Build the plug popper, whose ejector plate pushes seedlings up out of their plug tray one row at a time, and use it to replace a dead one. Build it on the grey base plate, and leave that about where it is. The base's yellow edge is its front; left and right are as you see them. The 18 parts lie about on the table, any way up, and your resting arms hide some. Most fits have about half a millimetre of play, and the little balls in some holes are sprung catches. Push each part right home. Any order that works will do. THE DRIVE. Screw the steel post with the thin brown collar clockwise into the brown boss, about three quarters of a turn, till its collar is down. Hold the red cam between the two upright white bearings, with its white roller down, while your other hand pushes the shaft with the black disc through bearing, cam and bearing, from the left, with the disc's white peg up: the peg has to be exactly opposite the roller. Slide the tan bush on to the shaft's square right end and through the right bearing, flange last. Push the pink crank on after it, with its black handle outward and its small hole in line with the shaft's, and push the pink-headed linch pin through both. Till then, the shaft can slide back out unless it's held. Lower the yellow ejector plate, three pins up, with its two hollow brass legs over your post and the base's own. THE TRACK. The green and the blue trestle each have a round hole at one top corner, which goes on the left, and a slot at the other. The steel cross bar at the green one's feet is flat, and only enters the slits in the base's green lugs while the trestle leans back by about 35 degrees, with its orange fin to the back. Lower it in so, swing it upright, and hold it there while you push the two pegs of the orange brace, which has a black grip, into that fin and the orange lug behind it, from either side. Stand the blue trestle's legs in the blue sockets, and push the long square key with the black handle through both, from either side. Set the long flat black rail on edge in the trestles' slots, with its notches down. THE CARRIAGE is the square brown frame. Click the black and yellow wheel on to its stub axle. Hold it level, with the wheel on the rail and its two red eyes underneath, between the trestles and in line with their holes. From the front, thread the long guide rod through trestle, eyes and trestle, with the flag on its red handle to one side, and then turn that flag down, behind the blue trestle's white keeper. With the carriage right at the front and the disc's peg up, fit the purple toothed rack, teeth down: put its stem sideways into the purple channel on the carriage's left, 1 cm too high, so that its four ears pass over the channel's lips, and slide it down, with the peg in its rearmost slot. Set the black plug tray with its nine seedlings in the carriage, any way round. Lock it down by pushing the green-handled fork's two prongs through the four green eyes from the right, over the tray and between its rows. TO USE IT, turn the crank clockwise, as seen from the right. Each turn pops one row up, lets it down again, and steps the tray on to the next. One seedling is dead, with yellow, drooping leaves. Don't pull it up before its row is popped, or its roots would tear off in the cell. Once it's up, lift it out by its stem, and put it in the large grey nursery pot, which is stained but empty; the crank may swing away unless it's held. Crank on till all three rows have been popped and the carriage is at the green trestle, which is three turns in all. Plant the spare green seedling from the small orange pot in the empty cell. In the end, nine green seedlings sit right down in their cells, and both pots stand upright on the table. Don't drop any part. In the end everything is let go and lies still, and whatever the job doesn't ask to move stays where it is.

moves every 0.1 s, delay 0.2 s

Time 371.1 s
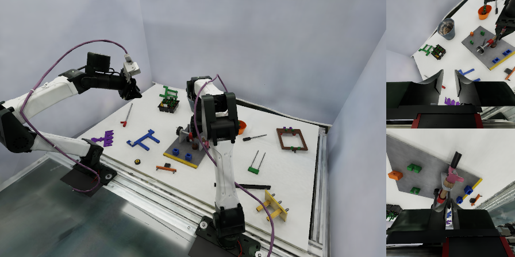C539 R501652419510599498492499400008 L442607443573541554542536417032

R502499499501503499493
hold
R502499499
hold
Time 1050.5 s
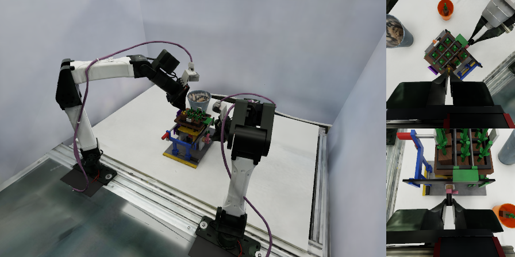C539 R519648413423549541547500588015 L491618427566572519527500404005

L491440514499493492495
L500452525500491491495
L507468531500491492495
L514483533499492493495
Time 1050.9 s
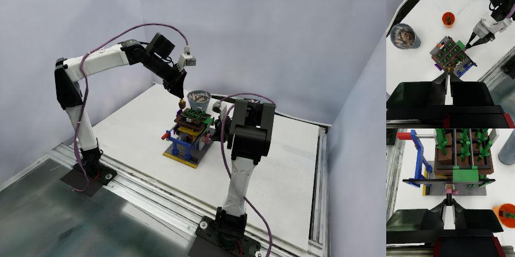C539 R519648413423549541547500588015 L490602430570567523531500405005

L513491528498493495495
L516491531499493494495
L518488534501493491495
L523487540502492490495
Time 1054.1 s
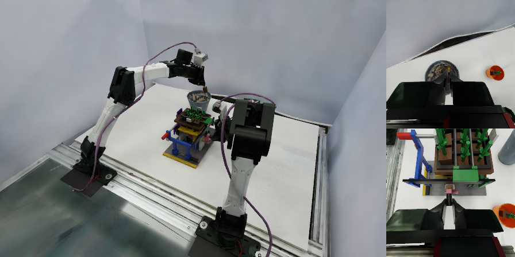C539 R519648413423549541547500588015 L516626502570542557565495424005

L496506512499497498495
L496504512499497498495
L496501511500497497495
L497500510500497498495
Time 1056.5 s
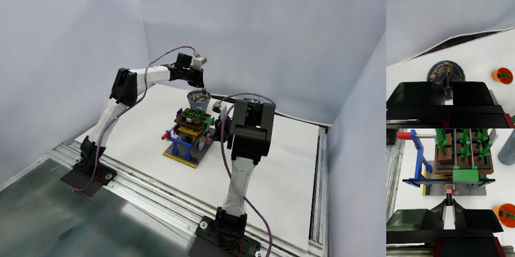C539 R519648413423549541547500588015 L515631507569543559567495426005

L500498500
L500497500
L500496500
L500497500
L500497500
L500497500
L500497500
L500497500
L500497500
L500507500498500501495
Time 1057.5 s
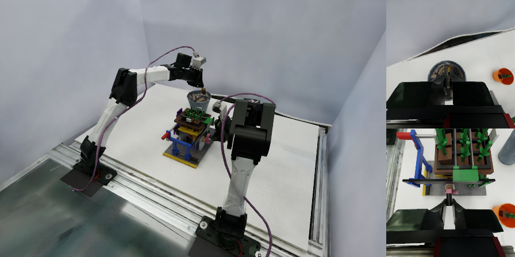C539 R519648413423549541547500588015 L514631507569542559567494426005

L500517500497500502495
L500527501496500504495
L500536501495500505495
L500532501496500504495
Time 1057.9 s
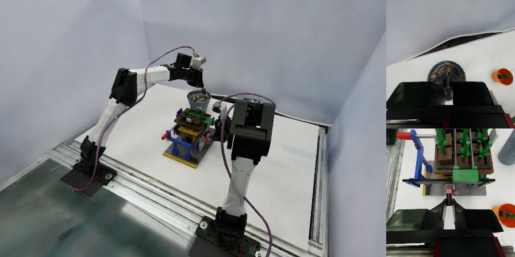C539 R519648413423549541547500588015 L514632507569542559567494426005

L500530500496500504495
L500524500497500503495
L500519501497500503495
L501520501497500503495
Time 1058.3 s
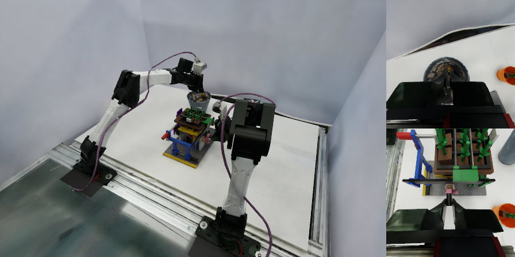C539 R519648413423549541547500588015 L514640507567547557568493427005

L500519501497500503495
L500512501
L501507502
L501505502
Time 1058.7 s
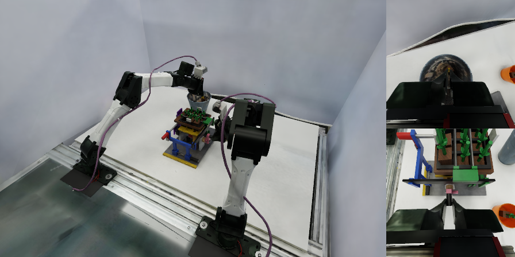C539 R519648413423549541547500588015 L514646507566550556568493427005

L501507502499500501495
L500509501
L500508501499500501495
L500504501
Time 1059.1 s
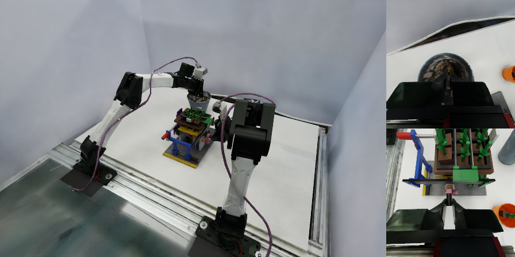C539 R519648413423549541547500588015 L514648507565551556568493427005

L500504501
L500504501
L500504501
L500504501
L500503501
hold
L500498501
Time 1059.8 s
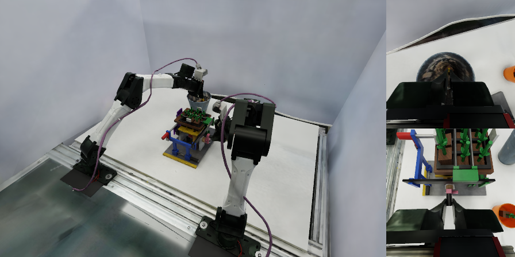C539 R519648413423549541547500588015 L514650507565552555568493427005

L500496501
L500495501
L500495501
L500495501
L500495501
L500495501
L500495501
L500496501
L500497501
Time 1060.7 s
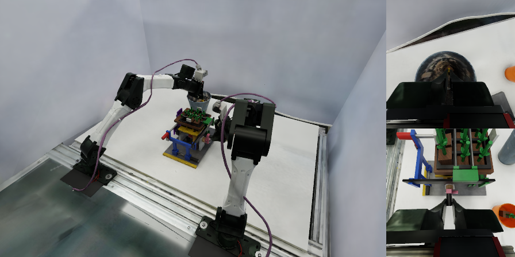C539 R519648413423549541547500588015 L514651507565552555568493427005

hold
hold
L499502499
L499503498
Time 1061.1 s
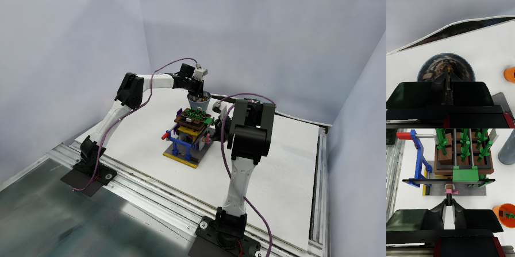C539 R519648413423549541547500588015 L515649508565551556568493427005

L499503498
L499503498
L499503498
L499503498
L499503498
L499503498
L499503498
L499502499
L499502499
L499502499
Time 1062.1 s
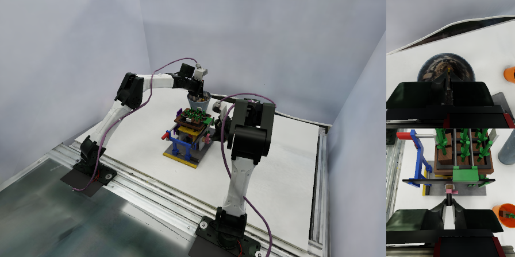C539 R519648413423549541547500588015 L515649508565552556568493427005

L500502499
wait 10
L500501499499500501519
L500501499500500501519
L500501499500500500517
hold
hold
hold
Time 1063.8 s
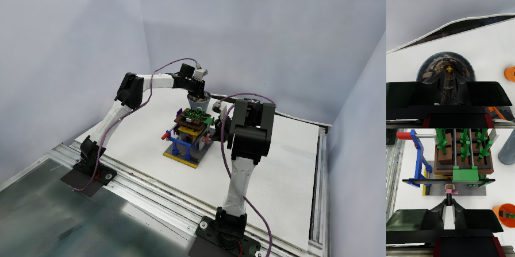C539 R519648413423549541547500588015 L514650507565553555568493427023

hold
hold
L501497501
L502496502
L501496501
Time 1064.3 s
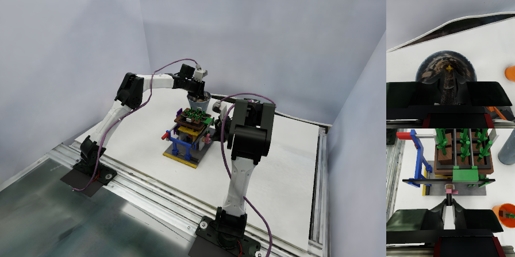C539 R519648413423549541547500588015 L514651507564553555568493427023

L501496501
L501497501
L501497500
L501497501
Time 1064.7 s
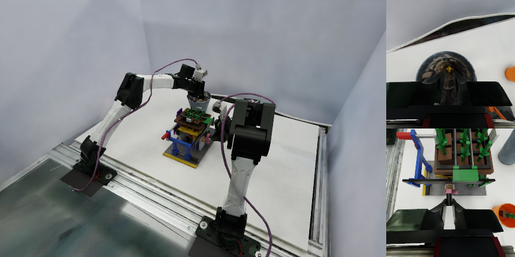C539 R519648413423549541547500588015 L514651507565553555568493427023

L501497501
L501497501
L501497500
L501497500
L501497500
L501497500
L500480500502500498500
L500464500504500496500
L499453500506500495500
L499442500507500494500
L499446499506500494500
L499455499505500495500
L499469500504500497500
L499478499503500498500
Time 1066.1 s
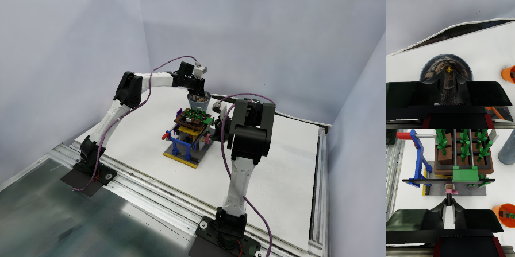C539 R519648413423549541547500588015 L514645507566550557568493427023

L499479499502500498500
L499479499502500498500
L499479499502500498500
L499479499502500498500
L499479499502500498500
L499480499502500498500
L499481500
L500484500
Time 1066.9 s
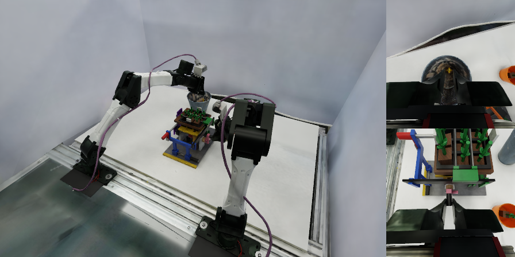C539 R519648413423549541547500588015 L514643507566549557568493427023

L500490500
L500493500
L500493500
L500493500
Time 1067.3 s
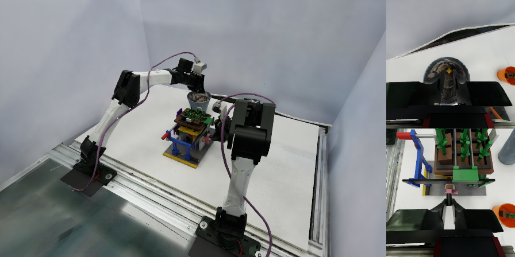C539 R519648413423549541547500588015 L514640507567547558568493427023

L500493500
L500493500
L500493500
L500494500
L500495500
L500495500
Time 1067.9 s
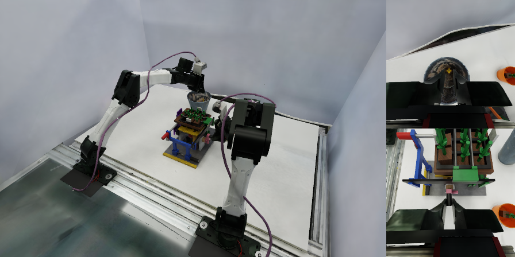C539 R519648413423549541547500588015 L514640507567547557568493427023

L500495500
L500495500
L500495500
L500495500
L500495500
L500496500
L500497500
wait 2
L500502500
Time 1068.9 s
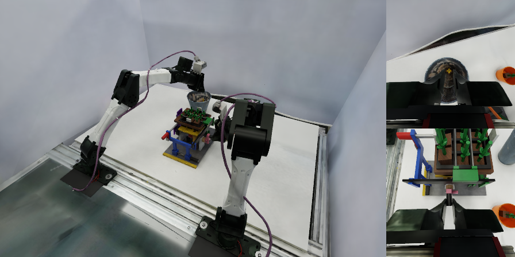C539 R519648413423549541547500588015 L514638507567547558568493427023

hold
L500502500
L500502500
L500502500
L500502500
L500502500
R503502507
R507504513502500499490
R509507519
R510510521503500499490
R508513518503499499490
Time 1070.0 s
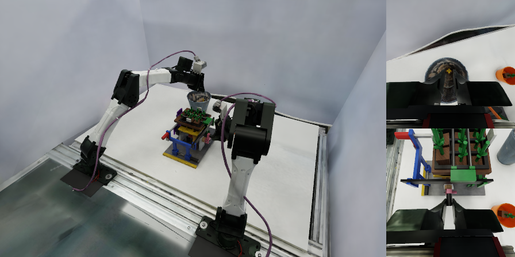C539 R520649415423549541547500588015 L514638507567547558568493427023

R506514514
R504516510
R503518507
R502520504500500501490
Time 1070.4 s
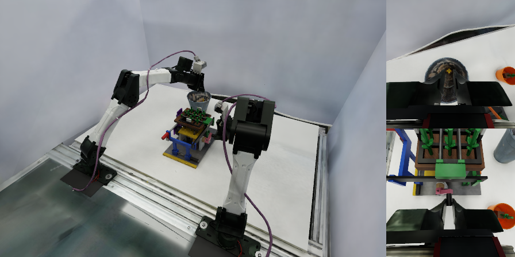C539 R522653419424550542548498588015 L514638507567547558568493427023

R500523501
R498525499
R496526498
R495524496
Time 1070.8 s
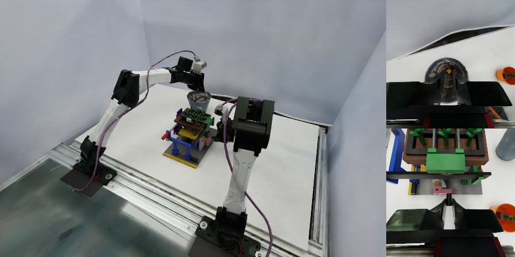C539 R523657420424550542547498588015 L514638507567547558568493427023

R494522494499500501490
R495519495
R495517494
R494516492
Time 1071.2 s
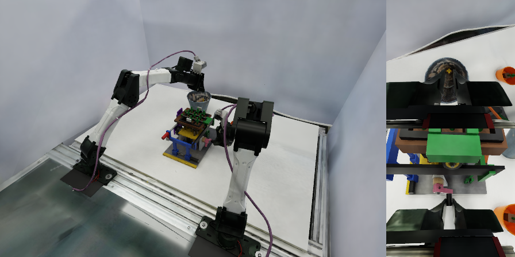C539 R522661419424548542547497588015 L514638507567547558568493427023

R494516490
R494515489497500499490
R495513490497500499490
R497512493496500498490
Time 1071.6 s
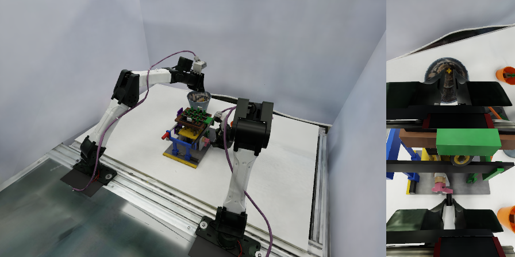C539 R521663418423547542547498588015 L514638507567547558568493427023

R498511494496500499490
R498511494496500499490
R498512494496500499490
R497511494496500499490
R497511494496500499490
R497511494496500499490
R497511494496500499490
R497511494496500499490
R498511494496500499490
R499511494496500499490
R499511494496500499490
R499511494496500499490
R499511495496500499490
R499511495496500499490
R499511495496500499490
R499511495496500499490
R499510495496500499490
R499510495496500499490
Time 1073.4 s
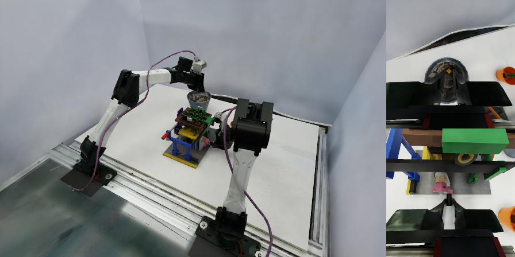C539 R521663417422547543547497588015 L514638507567547558568493427023

R499509495497500499490
R499508496497500499490
R500508496497500499490
R500508497497501499490
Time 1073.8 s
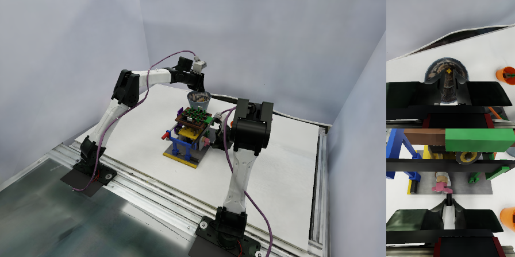C539 R520663417422547542547499588015 L514638507567547558568493427023

R500508497
R500508497
R500507497
R500507497
R500507497
R500507497
R500508497
R500508497
R499508495
R498509494498501498490
R497509491
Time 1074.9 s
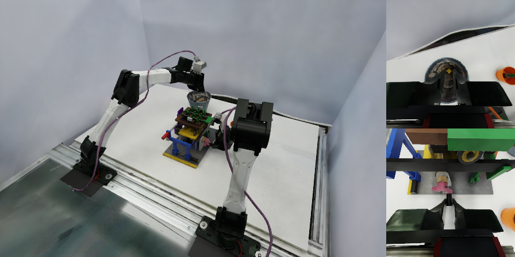C539 R520664417422546542547499588015 L514638507567547558568493427023

R496508489498501498490
R496508490497501498490
R495507488496501498490
R495506487495501498490
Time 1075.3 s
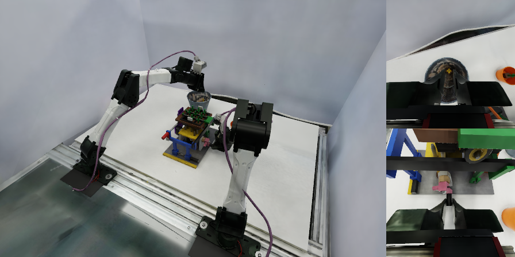C539 R520664416422546543547497588015 L514638507567547558568493427023

R495506486494501499490
R494504485494500499490
R493503484494500499490
R493503484494500499490
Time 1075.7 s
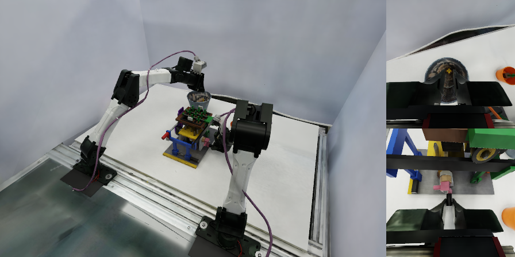C539 R519664415423546544547495588015 L514638507567547558568493427023

R494503485494500500490
R495502488494500500490
R495502488494500500490
R495502488494500500490
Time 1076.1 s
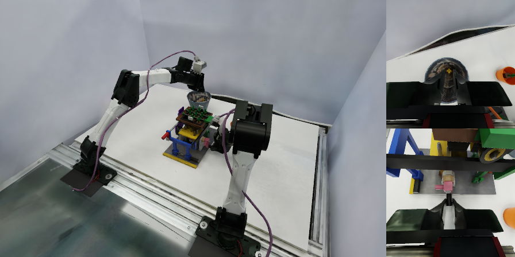C539 R519664414423546543547495588015 L514638507567547558568493427023

R495502488494500500490
R495502488494500500490
R495502488494500500490
R495502489494500500490
R496502490495501501490
R497502492496501501490
R497503493496501502490
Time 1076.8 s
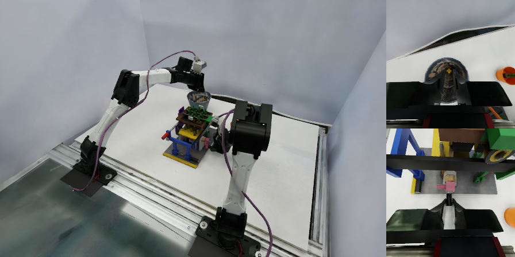C539 R518664413423548543547496588015 L514638507567547558568493427023

R498503495496500502490
R498503495496500502490
R498503495496500502490
R498503495496500502490
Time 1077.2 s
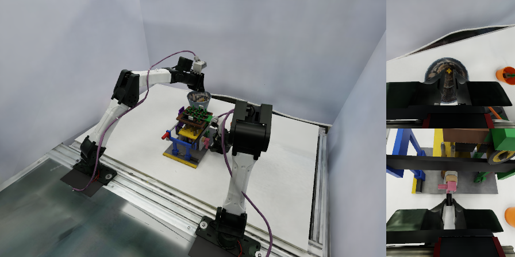C539 R518664412424548543547496588015 L514638507567547558568493427023

R498503495496500502490
R498503495496500502490
R498503495496500502490
R498503495496500502490
R498503495496500502490
R498503495496500502490
R498503496497500502490
R499503496497500501490
R499503496497501501490
R500502498498500501490
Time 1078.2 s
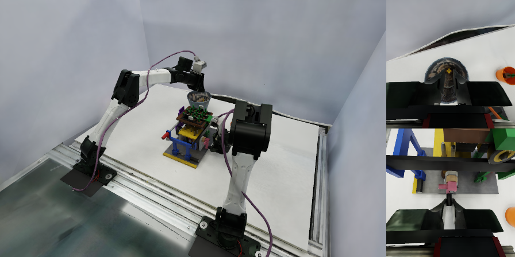C539 R518664412424548543547496588015 L514638507567547558568493427023

R502500500500500500490
R502500500500500500520
R502500500500500500520
R502500500500500500518
R501493507506499501500
R501488512509499501500
R500487512509499502500
